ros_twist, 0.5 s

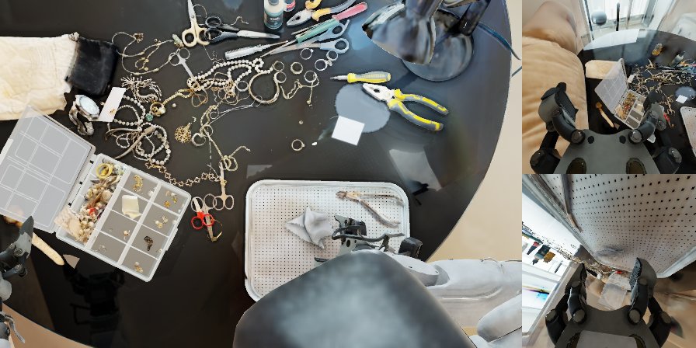R 232 -133 61, 51 11 -85, -70 63 -34, 81. L 458 341 312, 92 -27 -27, -28 -96 0, 121. Camera 191 29 1238, 17 -8 -98, -43 -90 0

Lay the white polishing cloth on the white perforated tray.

right_twist: {linear: {x: -0.001, y: 0.001, z: -0.001}, angular: {x: -0.01, y: 0.00, z: 0.00}}
right_gripper: {position: 0.081}
left_twist: {linear: {x: 0.000, y: 0.000, z: 0.000}, angular: {x: 0.00, y: 0.00, z: 0.00}}
left_gripper: {position: 0.121}
